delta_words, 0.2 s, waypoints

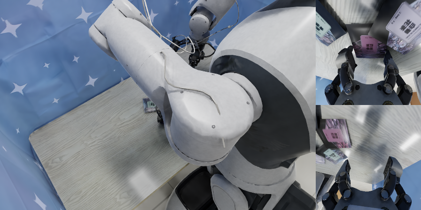R 173 756 774, 1 100 0, 35 0 94, 92. L 55 817 504, -12 99 5, 93 13 -35, 73. Camera 833, 0 81 59, 100 0 0

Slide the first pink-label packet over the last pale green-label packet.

R right 0 tipaway 0 close 1 L left 3 up 4 away 1 tipaway 2 cw 1 tipleft 4 close 13
